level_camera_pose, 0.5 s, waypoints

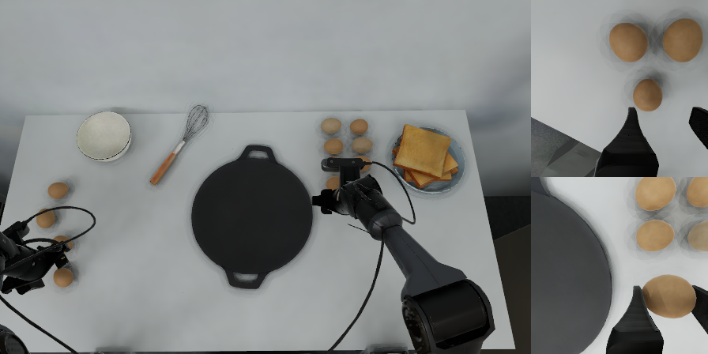R 160 913 291, 0 97 23, 100 0 -2, 50. L -476 907 135, 2 100 -1, 79 -1 61, 59. Camera 985, -1 93 36, 100 1 0
R540728323500597523600500498050 L381727284502600499579499561059

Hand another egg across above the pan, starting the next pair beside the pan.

R541728324500597526600500500045 L380728283501600499579500561059
